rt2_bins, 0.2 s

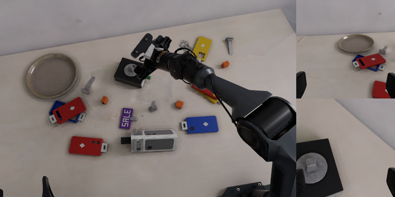R 540 -67 118, 67 33 -67, 62 -74 26, 98. L 179 316 192, 97 8 -23, 5 -99 -10, 100. Camera 116 11 764, 37 -8 -92, -21 -98 0

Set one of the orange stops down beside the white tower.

0 127 147 135 137 115 129 0 128 128 128 128 128 128 0
